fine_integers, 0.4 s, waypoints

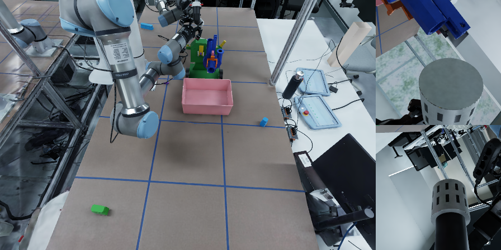R 417 -61 470, 51 85 13, -79 39 48, 37. L 401 -9 469, 41 -91 -3, 73 31 61, 48. Camera 420 -1132 1012, -3 57 -82, 100 5 0
41708,-6113,47016,-4141,15109,12421,3667,40095,-944,46893,12674,10026,-3851,4784

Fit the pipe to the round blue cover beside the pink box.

41718,-6120,47005,-4143,15118,12414,4,39804,-445,47197,12691,10037,-3841,4811
